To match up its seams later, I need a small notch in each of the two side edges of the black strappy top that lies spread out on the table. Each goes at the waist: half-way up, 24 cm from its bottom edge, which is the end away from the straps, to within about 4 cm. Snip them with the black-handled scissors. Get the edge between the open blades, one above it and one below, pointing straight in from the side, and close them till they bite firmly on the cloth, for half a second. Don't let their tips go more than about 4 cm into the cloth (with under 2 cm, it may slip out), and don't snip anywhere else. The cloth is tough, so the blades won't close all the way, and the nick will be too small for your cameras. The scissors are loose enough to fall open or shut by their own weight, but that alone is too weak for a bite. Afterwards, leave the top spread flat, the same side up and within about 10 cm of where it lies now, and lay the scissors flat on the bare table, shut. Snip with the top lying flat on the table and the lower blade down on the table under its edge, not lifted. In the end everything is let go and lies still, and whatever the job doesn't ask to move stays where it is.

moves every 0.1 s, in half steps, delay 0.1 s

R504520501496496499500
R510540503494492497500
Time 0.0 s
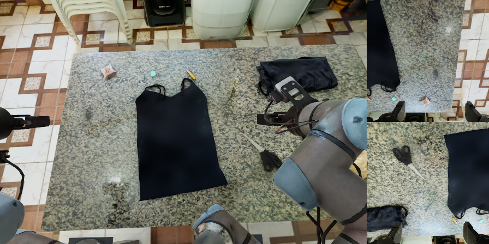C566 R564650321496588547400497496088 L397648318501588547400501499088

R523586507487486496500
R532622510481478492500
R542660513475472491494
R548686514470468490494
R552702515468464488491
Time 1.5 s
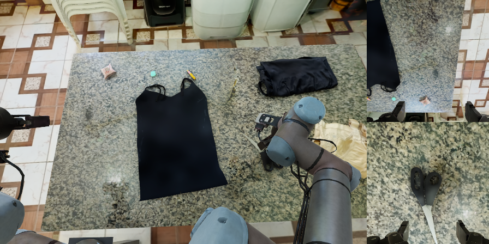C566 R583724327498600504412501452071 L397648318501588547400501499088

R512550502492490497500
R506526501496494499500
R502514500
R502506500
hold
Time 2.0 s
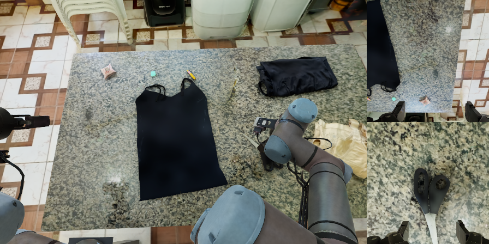C566 R585732327500600500415500448071 L397648318501588547400501499088

hold
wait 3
R498518502
R498538502
R499562504500502500491
R499578504500502500491
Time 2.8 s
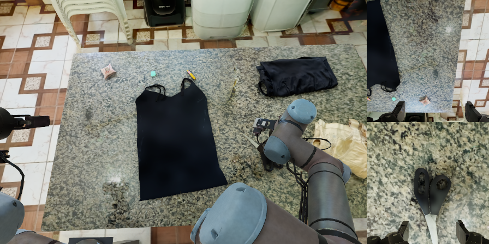C566 R586735327500600500415500447071 L397648318501588547400501499088

R498580502500502500491
R498576502
R498566500
R498558500
R498542500500500500492
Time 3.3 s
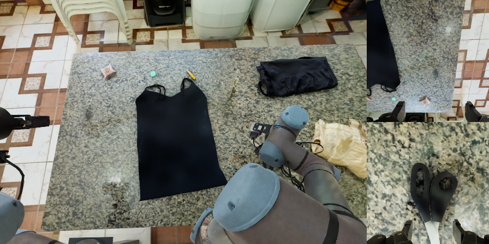C566 R585746328500600500415500448062 L397648318501588547400501499088

R498530500500500500492
R500518500500500500460
R500512500500500500460
R500506500500500500460
R500504500500500500460
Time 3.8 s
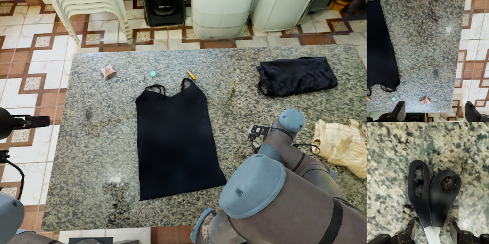C566 R585750328500600500415500448047 L397648318501588547400501499088

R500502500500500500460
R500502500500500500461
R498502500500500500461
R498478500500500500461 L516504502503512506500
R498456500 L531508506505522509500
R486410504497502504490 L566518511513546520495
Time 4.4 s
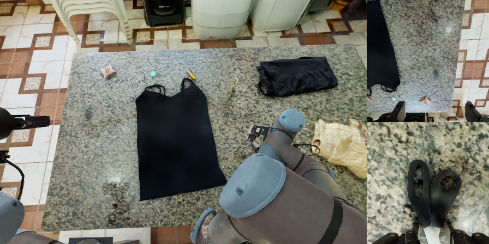C566 R585750328500600500415500448039 L397648318501588547400500500088

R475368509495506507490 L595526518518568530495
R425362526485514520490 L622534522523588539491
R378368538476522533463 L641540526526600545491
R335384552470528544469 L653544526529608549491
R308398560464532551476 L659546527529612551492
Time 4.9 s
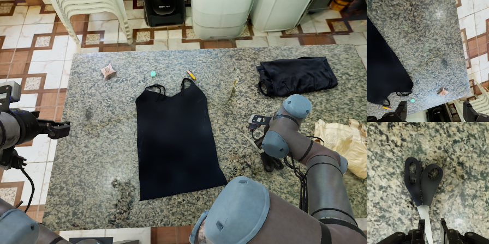C566 R576732331490599493412488454020 L414652321506583555410480540080

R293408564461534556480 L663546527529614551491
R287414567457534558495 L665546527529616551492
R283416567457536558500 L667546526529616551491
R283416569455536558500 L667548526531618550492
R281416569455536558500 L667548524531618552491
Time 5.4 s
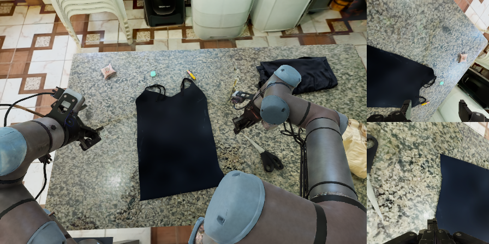C566 R544719341459589478414455475000 L438659326520578559456453576071

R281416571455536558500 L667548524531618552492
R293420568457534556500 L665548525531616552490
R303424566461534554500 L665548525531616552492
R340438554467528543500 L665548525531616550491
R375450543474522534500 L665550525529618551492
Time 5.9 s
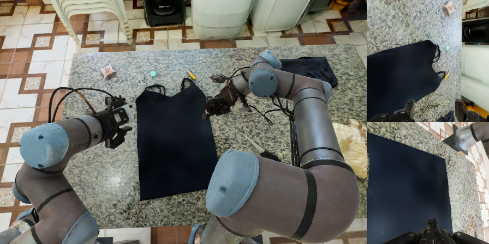C566 R516708350434569471428431500000 L461666329533576556514438577062

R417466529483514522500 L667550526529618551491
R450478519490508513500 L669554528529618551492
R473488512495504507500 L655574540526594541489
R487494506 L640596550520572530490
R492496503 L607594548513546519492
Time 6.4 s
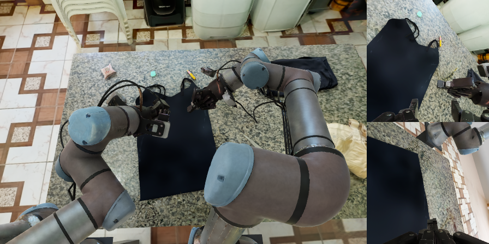C566 R503703354424558471437423511000 L487676334543579543570441539051

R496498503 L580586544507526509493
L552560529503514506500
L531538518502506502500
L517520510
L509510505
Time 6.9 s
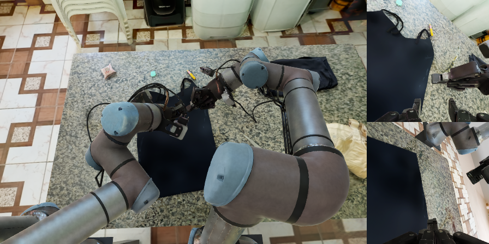C566 R503703355424558471437423511000 L496686339544580541576443530044

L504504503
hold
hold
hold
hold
